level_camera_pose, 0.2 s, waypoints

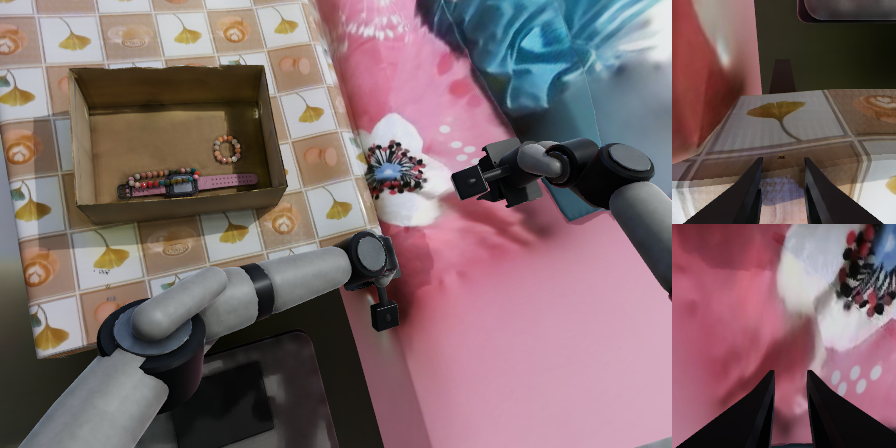R 434 623 262, -1 100 0, -34 0 94, 21. L 256 786 137, -1 100 0, -96 0 -27, 25. Camera 798, 26 93 27, 96 -27 0
R608656316499600500466500594021 L564697284499600500404500473025

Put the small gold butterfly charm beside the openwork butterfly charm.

R608656316500600500465500594021 L563697284500600500404500472021
